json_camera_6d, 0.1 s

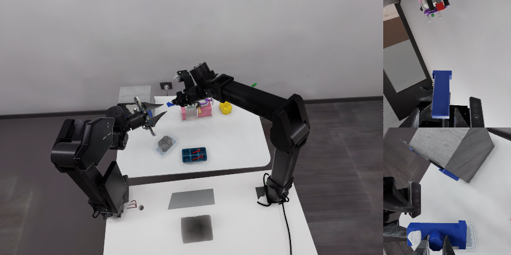R -62 -102 839, -71 16 68, 63 -28 73, 12. L -117 -75 844, 86 -42 29, -46 -88 10, 28. Camera 931, -2 -46 -89
{"right": {"position": [-0.062, -0.102, 0.839], "rotation": [-0.312, -0.945, -0.101, 0.627, -0.285, 0.725], "gripper": 0.012}, "left": {"position": [-0.117, -0.075, 0.844], "rotation": [-0.214, 0.215, 0.953, -0.459, -0.883, 0.096], "gripper": 0.028}}

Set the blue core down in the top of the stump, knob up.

{"right": {"position": [-0.058, -0.103, 0.847], "rotation": [-0.300, -0.951, -0.081, 0.669, -0.270, 0.692], "gripper": 0.000}, "left": {"position": [-0.135, -0.068, 0.838], "rotation": [-0.270, 0.142, 0.952, -0.452, -0.892, 0.005], "gripper": 0.029}}
